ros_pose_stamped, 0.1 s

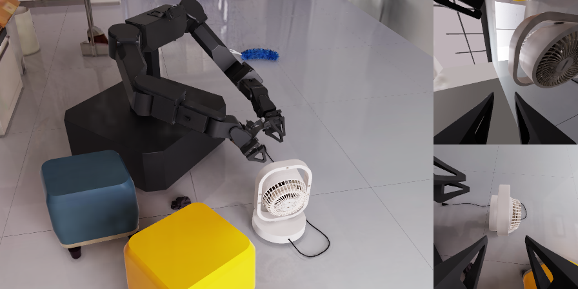R 636 -221 399, 40 48 -78, 78 -63 0, 67. L 637 -55 383, 81 -49 -34, -26 22 -94, 36. Camera 1222 -1341 1299, -47 68 -56, 82 57 0
right_pose: {position: {x: 0.6361, y: -0.2208, z: 0.3986}, orientation: {x: -0.851, y: -0.407, z: -0.300, w: 0.141}}
right_gripper: {position: 0.0666}
left_pose: {position: {x: 0.6369, y: -0.0549, z: 0.3828}, orientation: {x: -0.384, y: 0.723, z: -0.493, w: 0.295}}
left_gripper: {position: 0.0360}

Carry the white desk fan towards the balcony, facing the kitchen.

right_pose: {position: {x: 0.6341, y: -0.2173, z: 0.3955}, orientation: {x: -0.852, y: -0.407, z: -0.295, w: 0.145}}
right_gripper: {position: 0.0678}
left_pose: {position: {x: 0.6346, y: -0.0527, z: 0.3798}, orientation: {x: -0.381, y: 0.724, z: -0.494, w: 0.295}}
